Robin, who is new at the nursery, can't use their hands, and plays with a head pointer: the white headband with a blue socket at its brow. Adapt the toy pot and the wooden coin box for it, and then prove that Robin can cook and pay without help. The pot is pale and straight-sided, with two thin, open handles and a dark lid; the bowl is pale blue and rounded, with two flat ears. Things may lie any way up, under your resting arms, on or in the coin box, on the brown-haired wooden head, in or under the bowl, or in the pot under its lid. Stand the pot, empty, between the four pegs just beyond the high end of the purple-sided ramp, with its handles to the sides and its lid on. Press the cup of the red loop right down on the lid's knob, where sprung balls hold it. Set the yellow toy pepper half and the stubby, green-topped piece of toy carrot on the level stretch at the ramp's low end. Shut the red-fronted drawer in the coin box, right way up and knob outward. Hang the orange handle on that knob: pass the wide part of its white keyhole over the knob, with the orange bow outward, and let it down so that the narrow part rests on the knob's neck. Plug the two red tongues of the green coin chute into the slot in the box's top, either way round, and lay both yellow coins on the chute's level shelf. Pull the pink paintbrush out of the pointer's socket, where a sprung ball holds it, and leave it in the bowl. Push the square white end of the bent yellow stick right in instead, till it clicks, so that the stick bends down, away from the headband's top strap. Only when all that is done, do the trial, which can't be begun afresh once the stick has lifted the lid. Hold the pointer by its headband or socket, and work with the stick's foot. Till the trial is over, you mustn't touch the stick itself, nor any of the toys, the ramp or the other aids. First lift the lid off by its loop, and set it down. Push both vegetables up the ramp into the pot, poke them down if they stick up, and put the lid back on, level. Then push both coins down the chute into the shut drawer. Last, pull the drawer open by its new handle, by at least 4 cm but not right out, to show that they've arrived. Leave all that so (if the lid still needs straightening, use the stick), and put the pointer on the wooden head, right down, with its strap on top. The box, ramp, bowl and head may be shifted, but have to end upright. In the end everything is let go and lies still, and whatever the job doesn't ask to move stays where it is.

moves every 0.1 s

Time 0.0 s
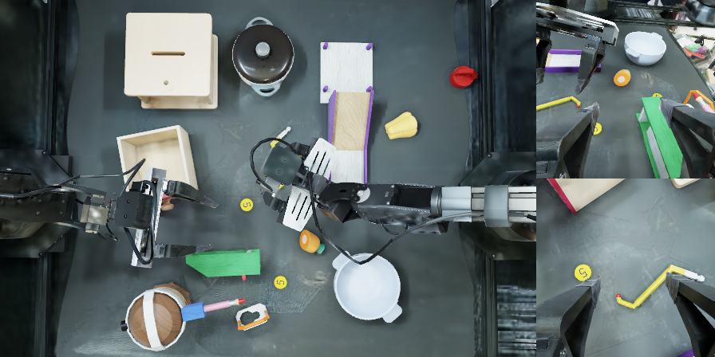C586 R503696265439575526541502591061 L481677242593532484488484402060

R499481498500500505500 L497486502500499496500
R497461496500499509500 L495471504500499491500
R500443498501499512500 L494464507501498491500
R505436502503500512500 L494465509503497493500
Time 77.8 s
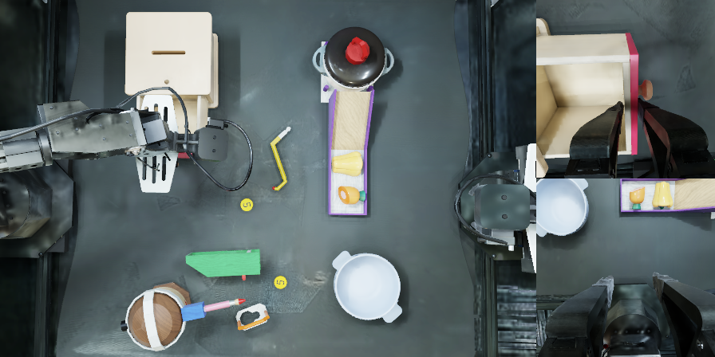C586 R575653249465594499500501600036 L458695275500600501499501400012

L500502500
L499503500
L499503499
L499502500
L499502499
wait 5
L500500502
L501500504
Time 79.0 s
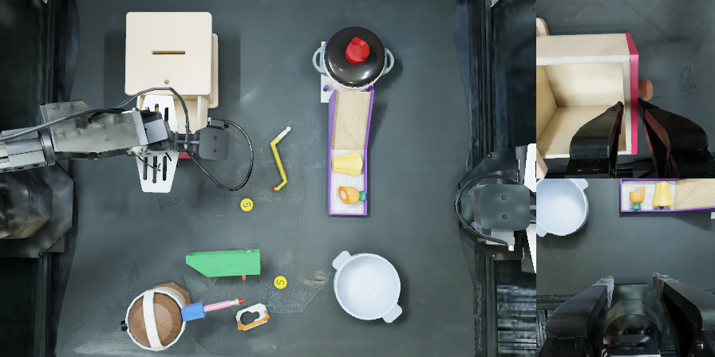C586 R575653249465594499500501600036 L458695275499600501499501400012

L501500506499499500490
L501499508
L500500511
L500500514
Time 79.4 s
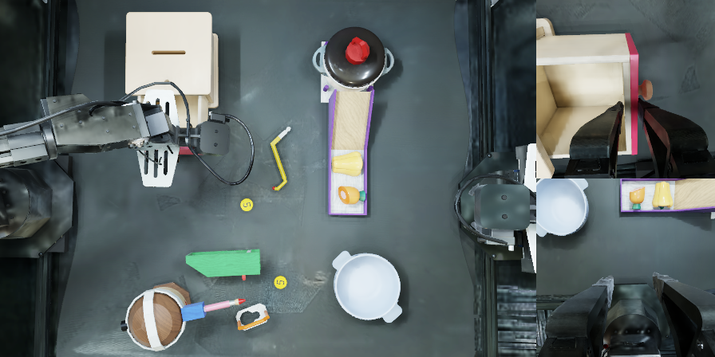C586 R575653249465594499500501600036 L458695277500600500499500400012

L501499517
L500499519
L500500518
L500500518
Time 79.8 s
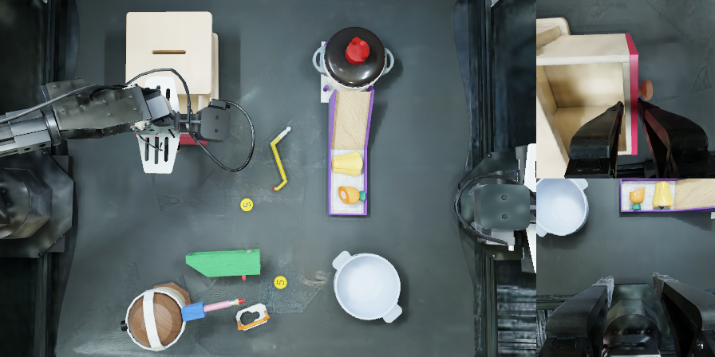C586 R575653249465594499500501600036 L459695282500600499499499400012

L500500519
L500499520
L499499521
L499500521
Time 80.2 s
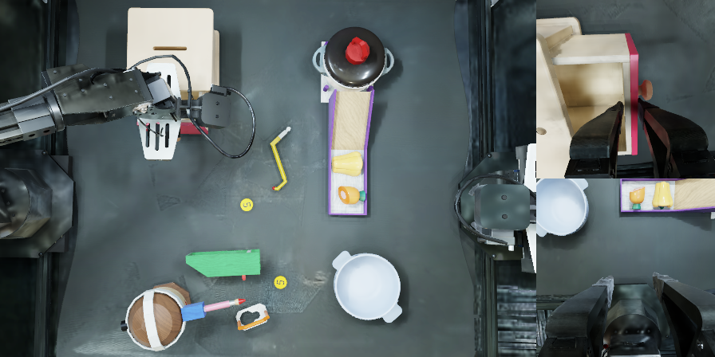C586 R575653249465594499500501600036 L459695288500600499499499400012

L499500515
L500499508
L499500503
L500499502
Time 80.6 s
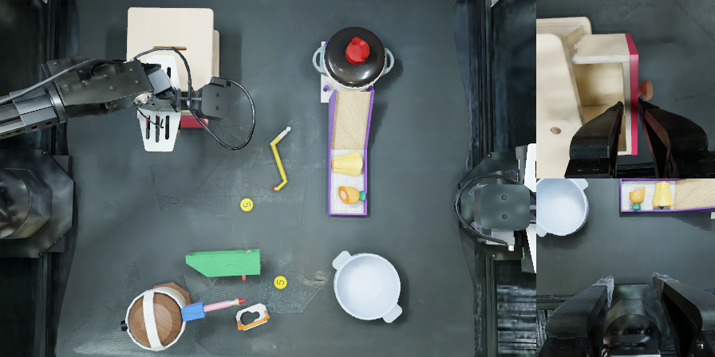C586 R575653249465594499500501600036 L459695290500600499499499400012

L499500502
L500499502
L499500502
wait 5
L500500501500500499514
L500500500500500500508
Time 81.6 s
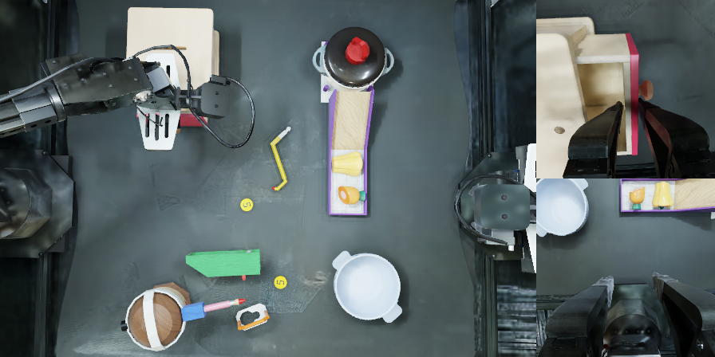C586 R575653249465594499500501600036 L459695291500600500499500400017

L501484498500500500506
L501470495
L502461496
L502460496
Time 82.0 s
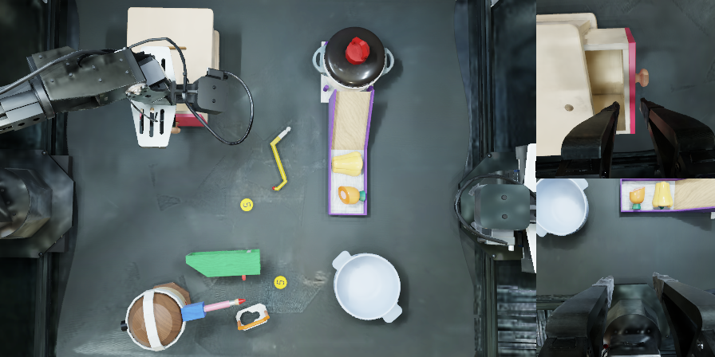C586 R575653249465594499500501600036 L458686291499600499500499400020

L500470493503492502500
L498480490506485504500
L496488486510478506500
L494493485514473507500
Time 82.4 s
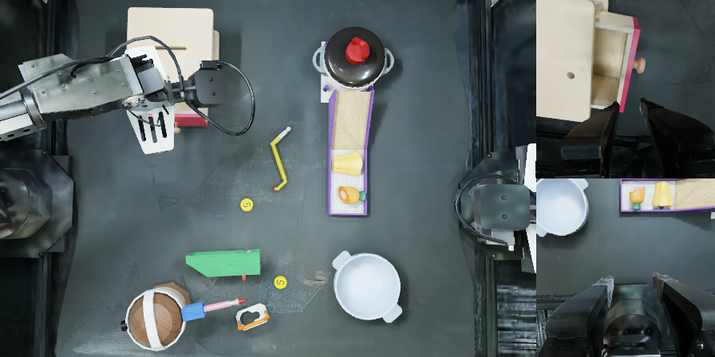C586 R575653249465594499500501600036 L456681289492599507524509403020

L494494486518470505500
L494494488520469503500
L494497490521470500500
L494500491522472498500
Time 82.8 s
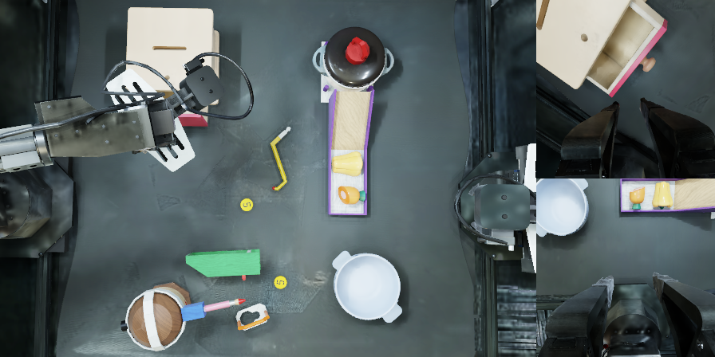C586 R575653249465594499500501600036 L455679286483595526560531426020

L496506493523474494500
L498511494524475492500
L501523493525475487500
L504533492526476483500
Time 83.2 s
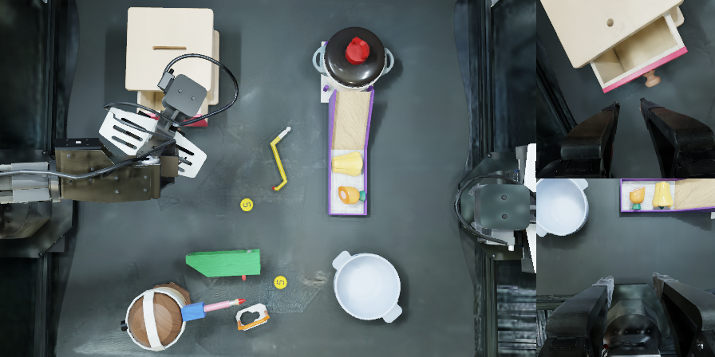C586 R575653249465594499500501600036 L456683285483586548586536465020

L505540489524479479500
L504542487523482475500
L503540484519486474500
L502538482515490474500
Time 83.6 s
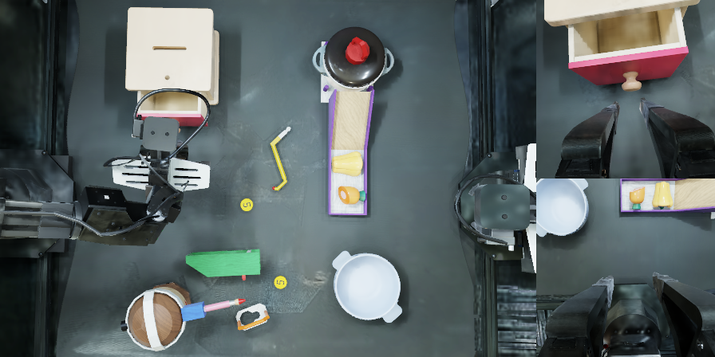C586 R575653249465594499500501600036 L459696280496575566600508497020

L499524488509496485500
L496512495505501496500
L494505501503501502500
L495504501502501503500
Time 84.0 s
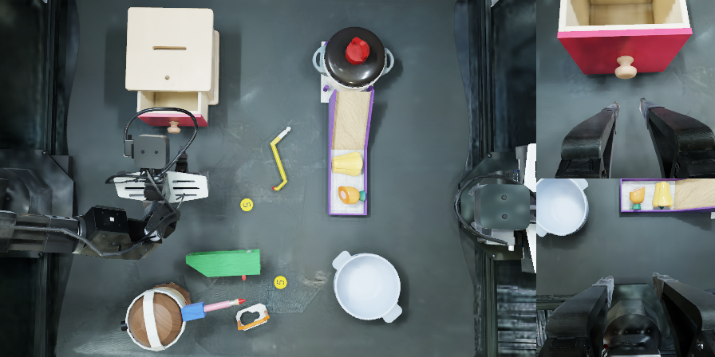C586 R575653249465594499500501600036 L459700278502572570600498499020

L495503501502501502500
L495503500
L496501501
L497501500
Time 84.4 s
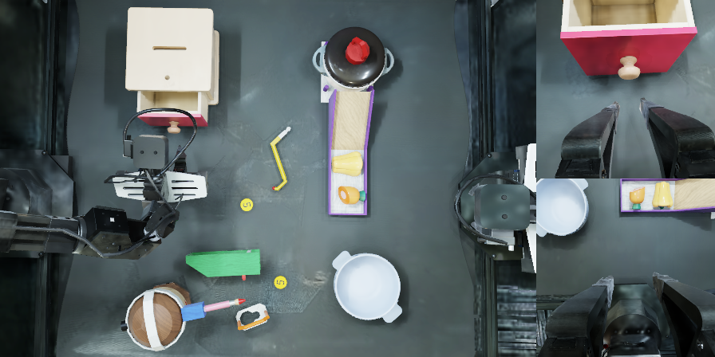C586 R575653249465594499500501600036 L458701278501571571600499499020

L498501500
hold
hold
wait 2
L501499511500500501489
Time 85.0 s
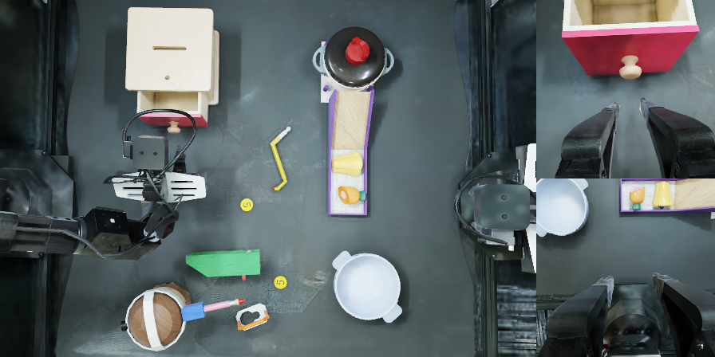C586 R575653249465594499500501600036 L458701278501570571600500498017

L502498521500500501489
L502498530500500500494
L501499533
L501498532
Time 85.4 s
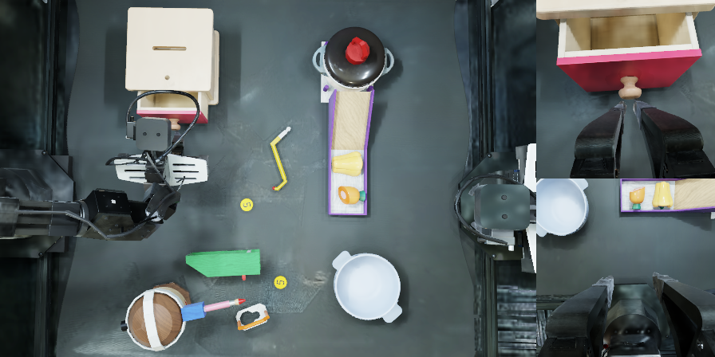C586 R575653249465594499500501600036 L459701286501570571600501497007

L501497532
L501497530
L500497528
L501497522
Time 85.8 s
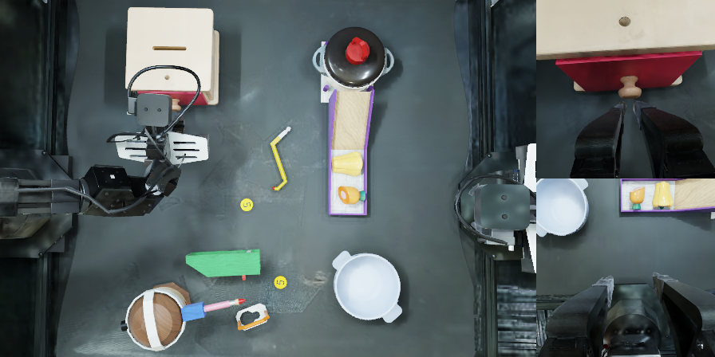C586 R575653249465594499500501600036 L459701295501571571600501497007

L500497518
L501497512
L502496508
L501497505
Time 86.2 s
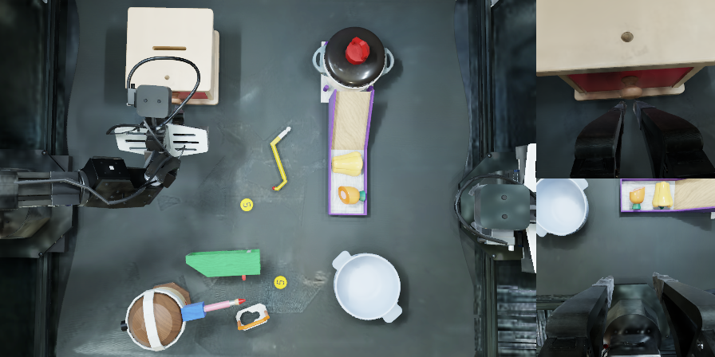C586 R575653249465594499500501600036 L459701298501571571600501497007

L501497505
L501497505
L501497505
L501496505
L501497504
L502497502
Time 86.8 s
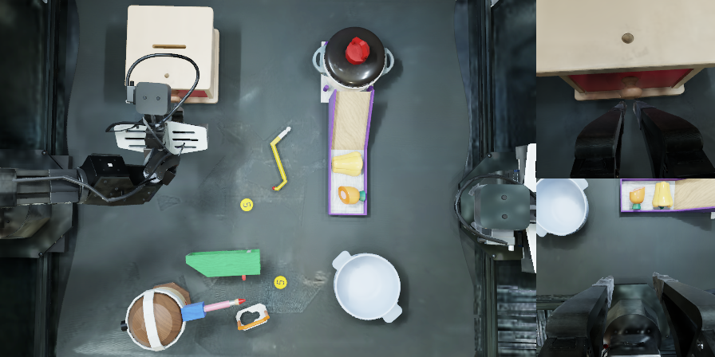C586 R575653249465594499500501600036 L458701299501571571600501498007

L502498501
L502499501
hold
hold
hold
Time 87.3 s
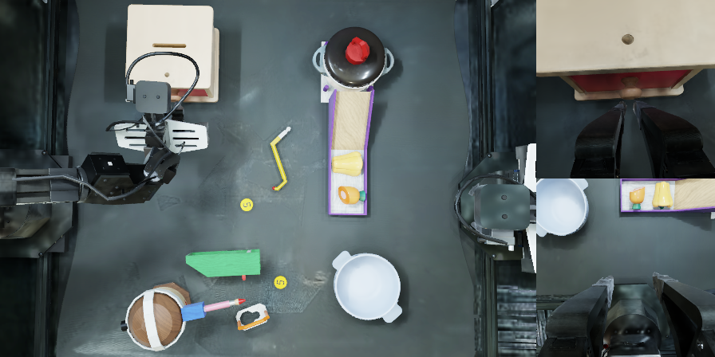C586 R575653249465594499500501600036 L459701299501571571600500498007

L500493487500500500516
L500488474500500500516
L506487467499502501509
L510490467499504502500
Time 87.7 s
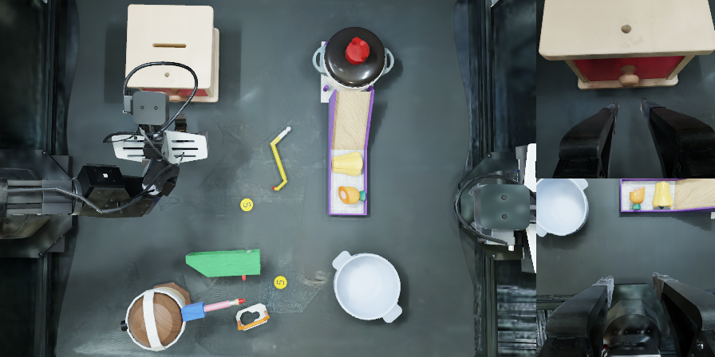C586 R575653249465594499500501600036 L459697293500571571600501499022

L521492467496505505500
L531493465494506508500
L544495454490509511500
L550497445486511514500
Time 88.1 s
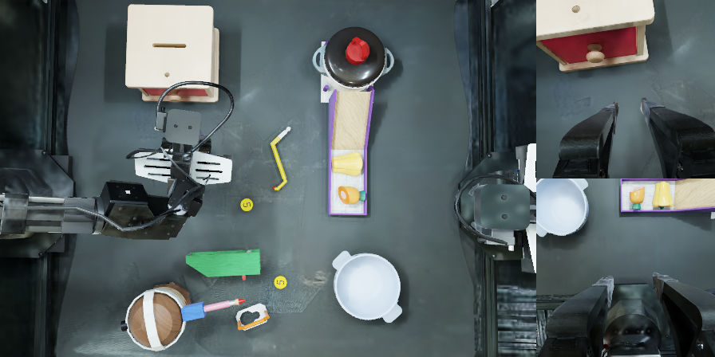C586 R575653249465594499500501600036 L471693282498576565599511491022

L551498436484515514500
L548498431482516514500
L544498426481519513500
L540498424481520512500
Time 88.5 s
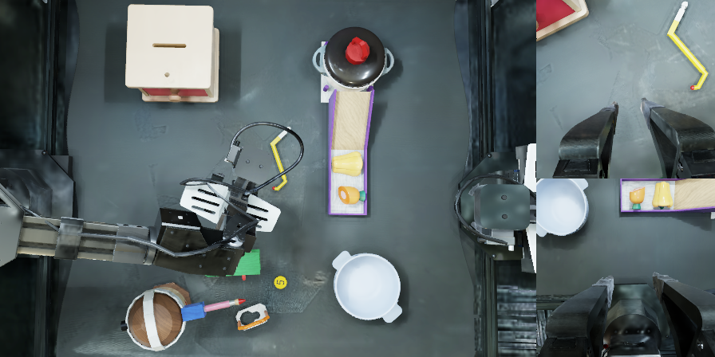C586 R575653249465594499500501600036 L488692261495588548591524467022

L536496421480522511500
L532495419479524510500
L527492417478526509500
L523491416478528508500
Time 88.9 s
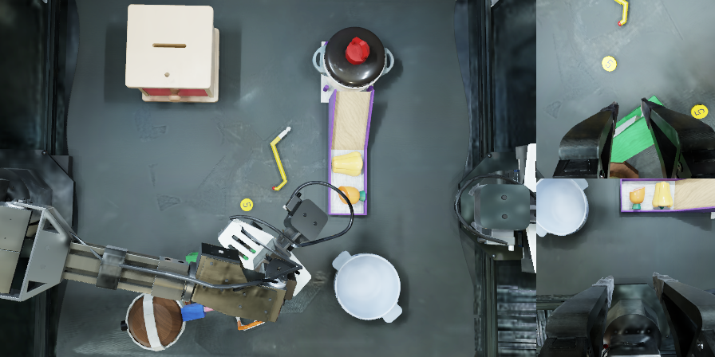C586 R575653249465594499500501600036 L500690235493596526574523436022

L517489415478530507500
L513487414478531506500
L507488424480528504500
L502490434483525502500
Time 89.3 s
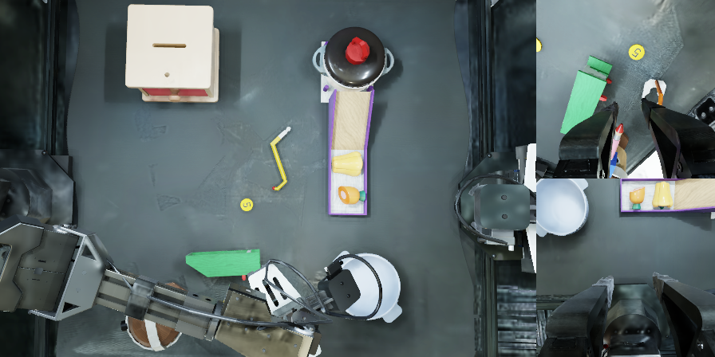C586 R575653249465594499500501600036 L505687210491599505545508411022

L500497454488517501500
L499502467492511500500
L497513479495506500500
L497520485497503499500
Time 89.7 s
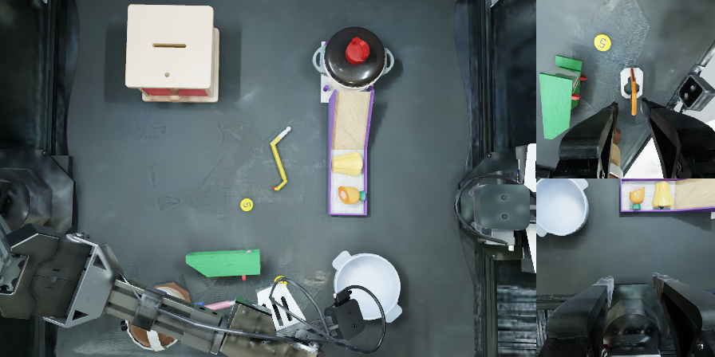C586 R575653249465594499500501600036 L505689203490599498534501406022

L495517488
L495509490
L495502489
L495500489
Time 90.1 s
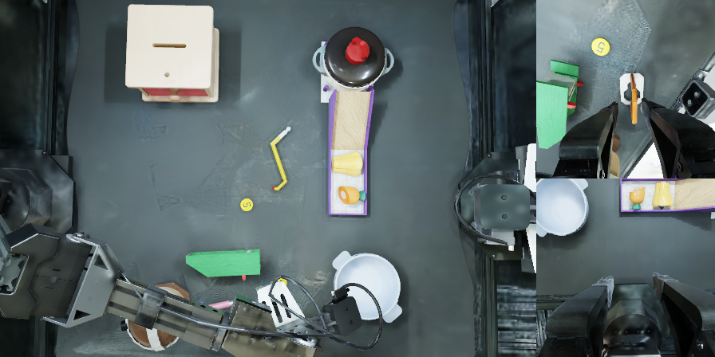C586 R575653249465594499500501600036 L505692203490599497534501406022

L495500490
L495500489
L496499491
L498498494
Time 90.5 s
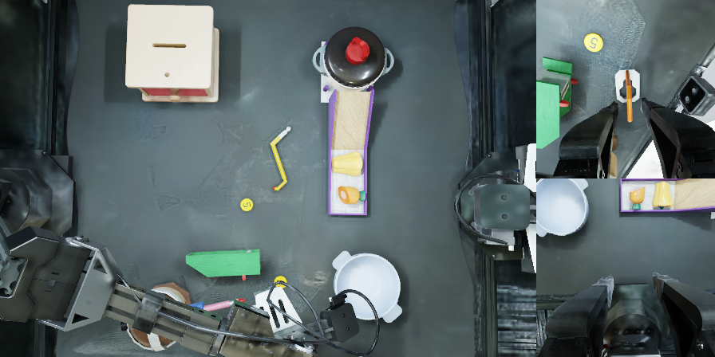C586 R575653249465594499500501600036 L504693200490599497533501406022

L500497498
L501498501
L500497500
L501497501
L501498501
L501497500
hold
L501497501
hold
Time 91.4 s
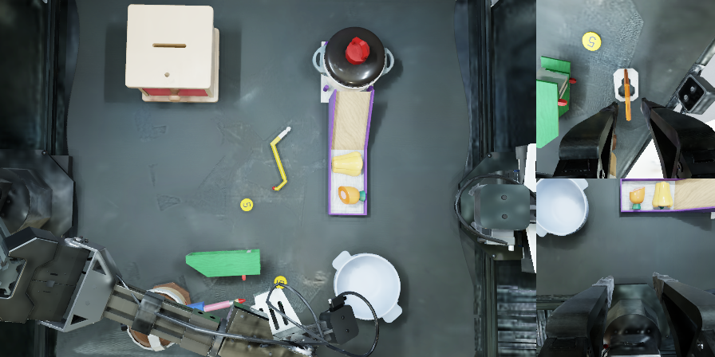C586 R575653249465594499500501600036 L504693200490599497533500405022

hold
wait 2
L499515501
L499530499500498500500
L497536499
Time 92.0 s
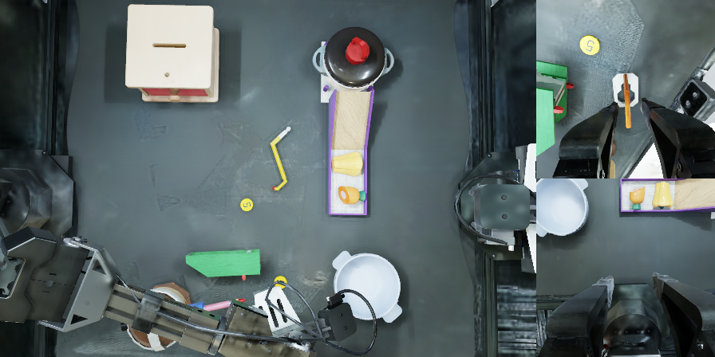C586 R575653249465594499500501600036 L504697200491600496534499406022

L496536500
L495531499
L496527500
L495522500
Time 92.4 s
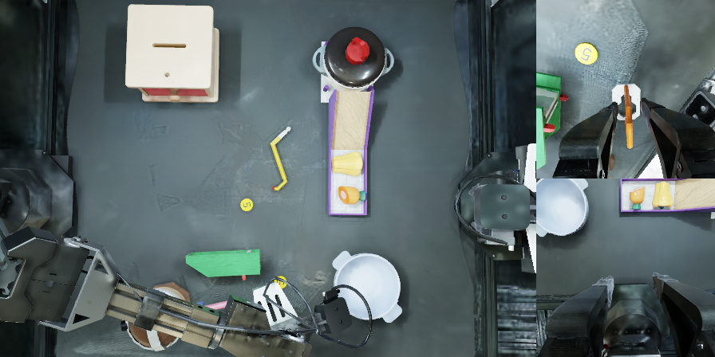C586 R575653249465594499500501600036 L504703200493600496534498406022

L496518501
L495516500501500503500
L496514500
L495514500501500503500
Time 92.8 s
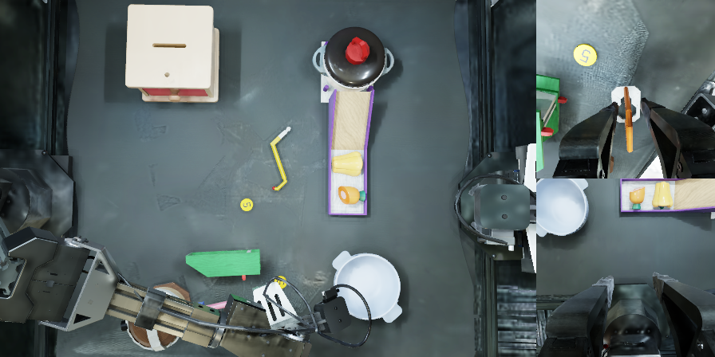C586 R575653249465594499500501600036 L504704200492600495535498406022

L495514500
L496511500
L498505499
L499503499
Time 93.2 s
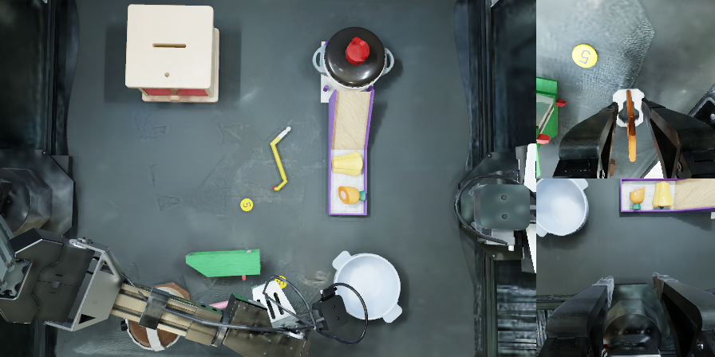C586 R575653249465594499500501600036 L503707200490599496534500406022

hold
hold
hold
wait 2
L500500500500500500479
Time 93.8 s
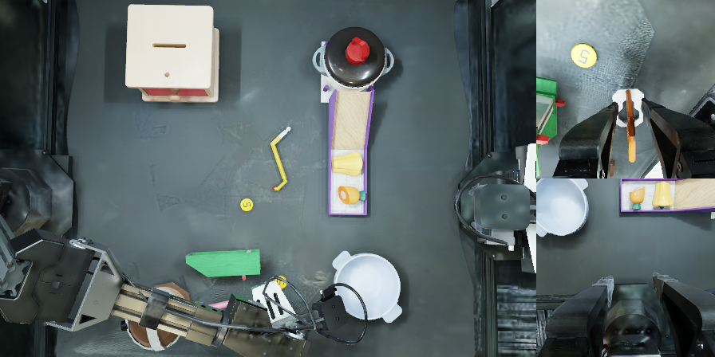C586 R575653249465594499500501600036 L503707200490599496534500406016

L500500500500500500479
L500500500500500500491
hold
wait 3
L500484500
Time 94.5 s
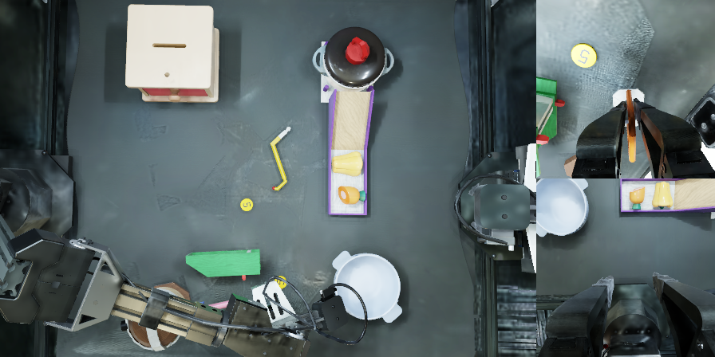C586 R575653249465594499500501600036 L502707200490599496534500406005

L500468501
L501445501
L501429502
L498419504499499497496
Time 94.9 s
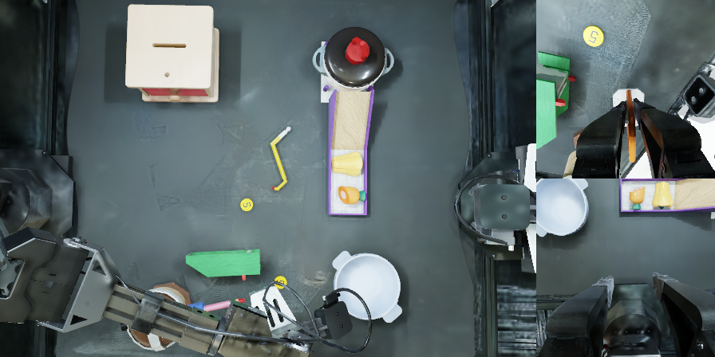C586 R575653249465594499500501600036 L501693200487599497534502406005

L494417504499499497496
L490431512502496497496
L488446518505494498496
L485473534514485500496
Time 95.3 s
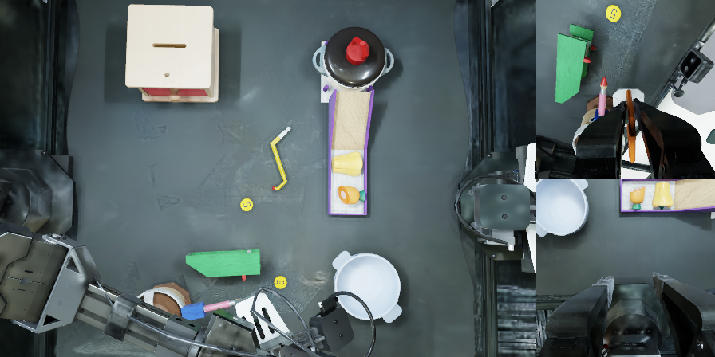C586 R575653249465594499500501600036 L497674204487599502540507409005

L483494548522477501496
L477508562531472500496
L472511571535470499496
L469507576539471496496
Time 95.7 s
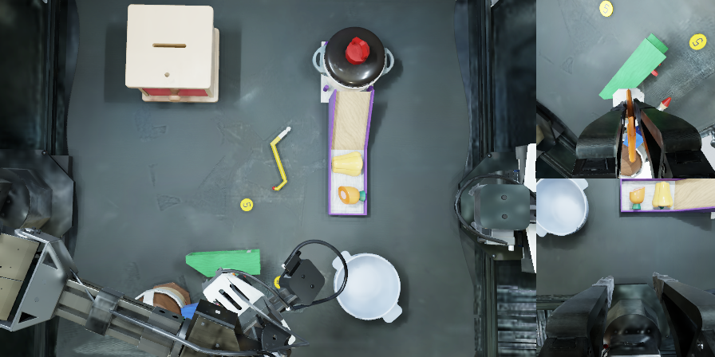C586 R575653249465594499500501600036 L488678224480592533567538436005

L467504578540473494496
L465497577542476490496
L465491577543479488496
L465484574544485484496
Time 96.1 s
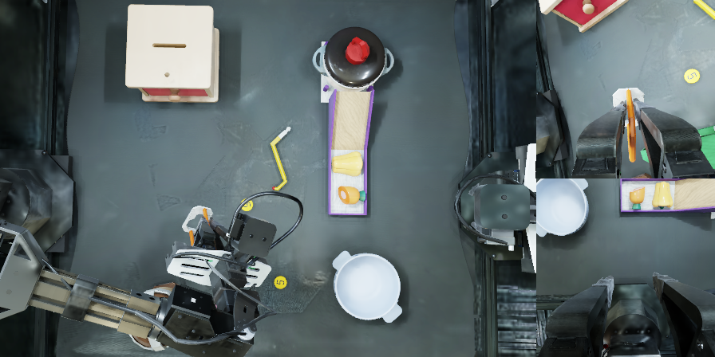C586 R575653249465594499500501600036 L476678249475568569586549483005

L465479573545489482496
L467474567544495479496
L470471562544500477496
L474471553540506477496
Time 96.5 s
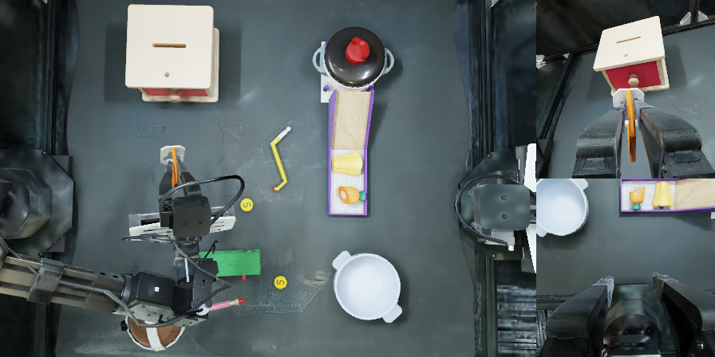C586 R575653249465594499500501600036 L465669271484530594597524509005

L478473544536511478496
L487491532527512484496
L494509523520512488496
L498533518512508495496
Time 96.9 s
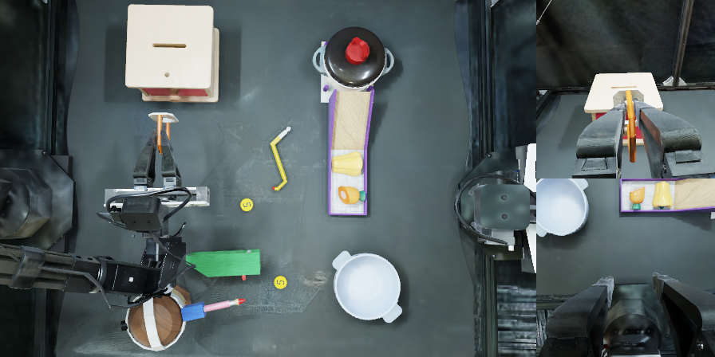C586 R575653249465594499500501600036 L461667281500502600600498500005

L500551516507504500496
L497555515503500503496
L494552514502499504496
L492539511502499504496
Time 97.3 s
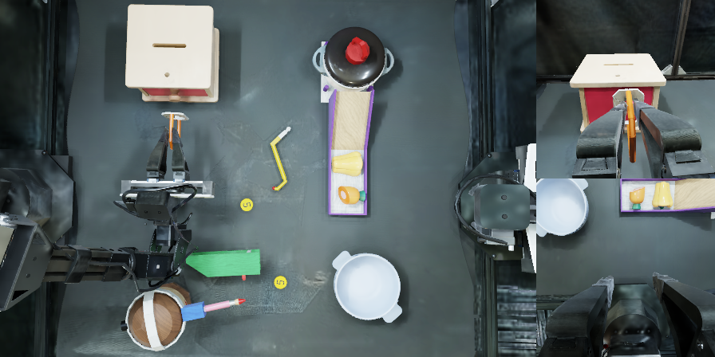C586 R575653249465594499500501600036 L461685285502500600600497498005

L491528510501499504496
L493515513501499503496
L494508518501499503496
L495504515502499503496
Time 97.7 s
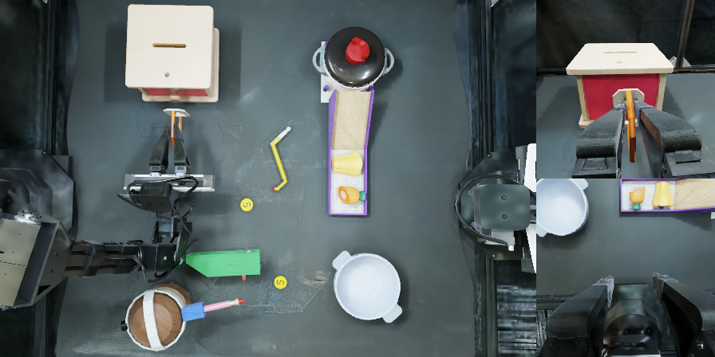C586 R575653249465594499500501600036 L460690288502500600600497498005

L495502510502499503496
L495502505502500503496
L495501504502500503496
L495501504502500503496
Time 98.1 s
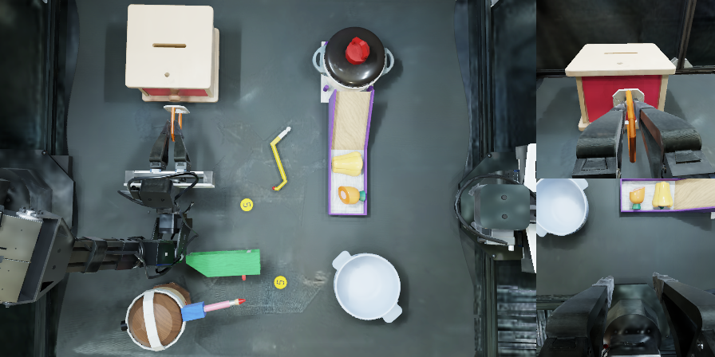C586 R575653249465594499500501600036 L460690289502500600600497498005

L495501503502500503496
L496501503
L497500503
L498500501
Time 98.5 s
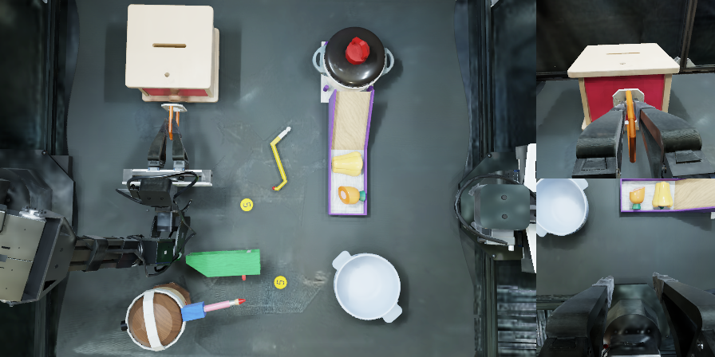C586 R575653249465594499500501600036 L459690290502498600600500498005

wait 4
L499500502
L499501504499500499496
L500501504
L500500503
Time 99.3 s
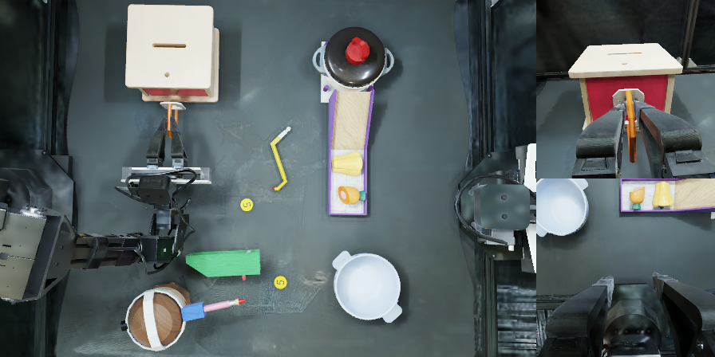C586 R575653249465594499500501600036 L459691291502498600600500498005

L501500505
L500499508
L501499510
L501499511
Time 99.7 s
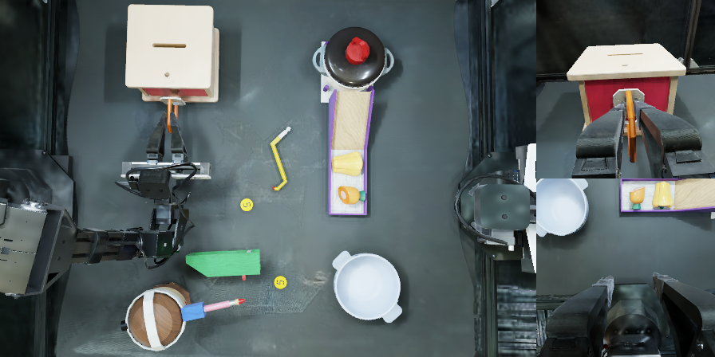C586 R575653249465594499500501600036 L459691293502498600600500498005

L502499510
L501498511
L501498507
L501498504
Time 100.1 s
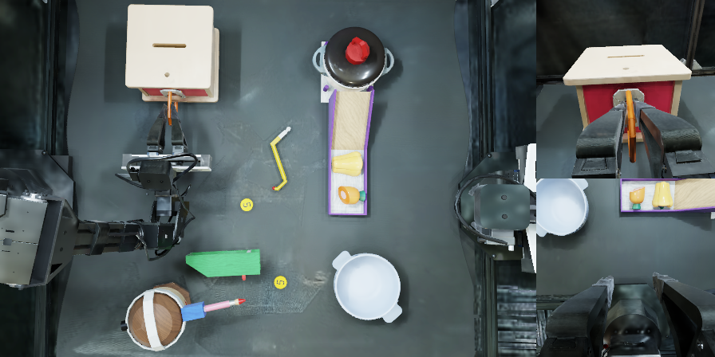C586 R575653249465594499500501600036 L459691296502498600600500498005

L501501501
L501504500
L501508500
L501510500
